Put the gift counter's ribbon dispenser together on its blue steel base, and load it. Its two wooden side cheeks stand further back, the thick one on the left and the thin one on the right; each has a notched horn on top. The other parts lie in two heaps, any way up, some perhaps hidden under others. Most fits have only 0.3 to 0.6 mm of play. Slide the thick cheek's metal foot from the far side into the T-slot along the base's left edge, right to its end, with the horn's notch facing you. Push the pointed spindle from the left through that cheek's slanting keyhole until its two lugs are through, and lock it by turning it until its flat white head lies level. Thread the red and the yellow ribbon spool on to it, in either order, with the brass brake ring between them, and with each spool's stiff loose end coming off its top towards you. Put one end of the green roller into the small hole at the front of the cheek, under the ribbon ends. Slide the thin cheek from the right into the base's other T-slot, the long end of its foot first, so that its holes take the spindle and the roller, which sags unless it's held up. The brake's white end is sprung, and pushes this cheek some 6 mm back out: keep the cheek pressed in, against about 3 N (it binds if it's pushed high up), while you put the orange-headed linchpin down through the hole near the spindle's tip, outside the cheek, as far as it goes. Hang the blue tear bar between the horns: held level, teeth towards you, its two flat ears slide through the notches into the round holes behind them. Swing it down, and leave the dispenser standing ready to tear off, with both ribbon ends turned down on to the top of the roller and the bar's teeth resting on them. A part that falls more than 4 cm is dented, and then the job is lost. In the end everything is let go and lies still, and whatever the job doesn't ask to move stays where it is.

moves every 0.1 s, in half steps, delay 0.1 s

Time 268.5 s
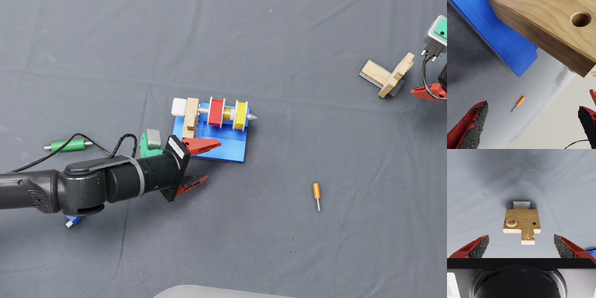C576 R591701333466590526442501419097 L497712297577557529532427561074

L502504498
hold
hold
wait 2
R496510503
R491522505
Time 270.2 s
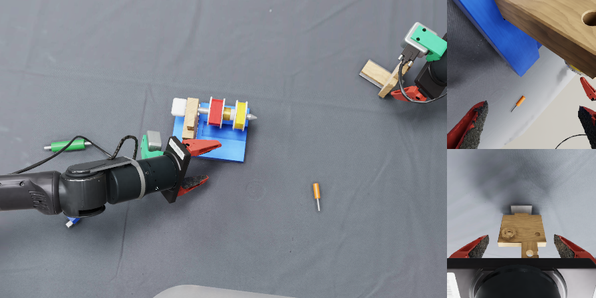C576 R587713337466590526441501419097 L498712297577557529531428562074

R489520506
R491518505
R491516505
R491516505
R491516505
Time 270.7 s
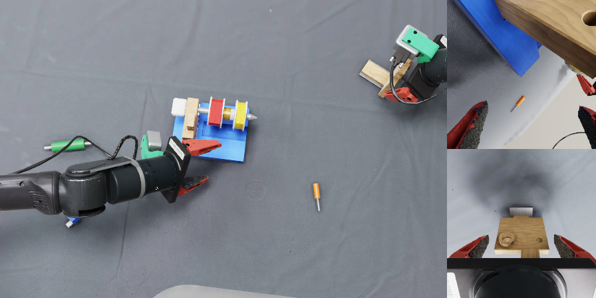C576 R585718338466590526441501419097 L498712297577557529531428562074

R491514505
R492512503
R494508501
R496504501
hold
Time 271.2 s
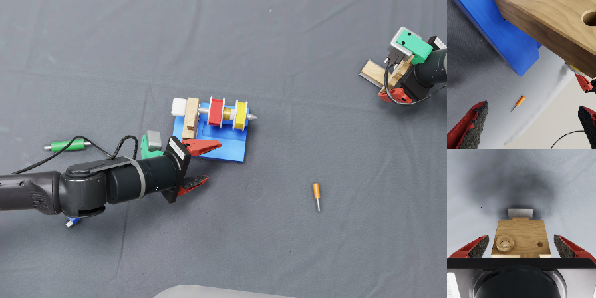C576 R584720338466591526441501419097 L498712297577557529531428562074

hold
hold
R498500502500500502460
R498500500500500502460
R500500500498500500460
R500500498498500500460
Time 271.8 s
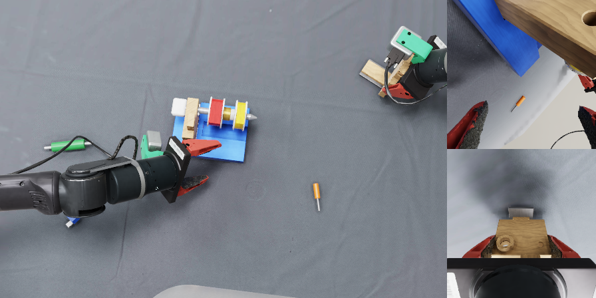C576 R584720339466590526441501419074 L498712297577557529531428562074

R498500500500500500460
R500500500500500500460
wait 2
R502488500
R502476500
R506468499
R509470505
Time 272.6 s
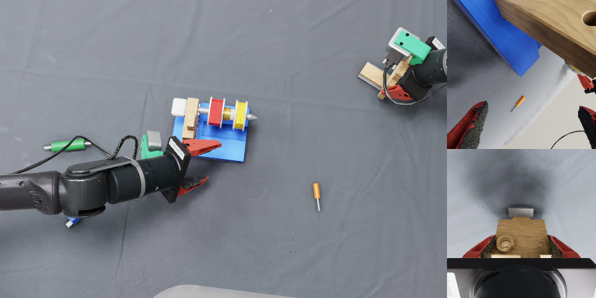C576 R583720338466591524442500418074 L498712297577557529531428562074

R511478509
R507488507
R505490505
R503490506
R503490506
R505492505
